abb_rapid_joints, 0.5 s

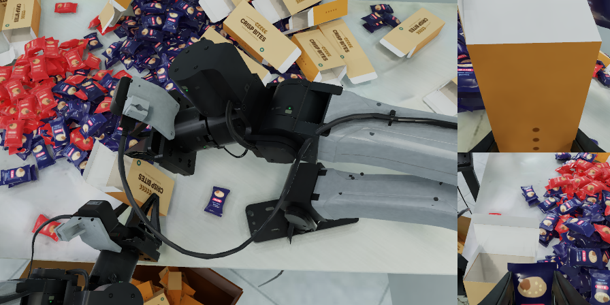R joints 57 41 29 -20 -15 -10, 113 -148 186, 23 83 -51, 96 -26 1, 28. L joints -101 137 83 19 -73 -60, 61 -128 78, 90 -41 -16, -31 -84 44, 40. Camera -127 -236 610, 42 -9 -90, -20 -98 0
T_ROB_R: MoveAbsJ [57.1,40.8,28.7,-19.7,-15.0,-10.1], vmax, fine, tool0;
T_ROB_R: g_MoveTo 28.5;
T_ROB_L: MoveAbsJ [-100.9,137.2,83.2,19.2,-73.5,-60.1], vmax, fine, tool0;
T_ROB_L: g_MoveTo 39.6;

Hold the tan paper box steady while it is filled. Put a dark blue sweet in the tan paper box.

T_ROB_R: MoveAbsJ [69.9,52.6,28.0,-4.2,-1.9,-3.7], vmax, fine, tool0;
T_ROB_R: g_MoveTo 24.8;
T_ROB_L: MoveAbsJ [-100.9,137.1,83.1,19.1,-73.3,-60.0], vmax, fine, tool0;
T_ROB_L: g_MoveTo 37.1;
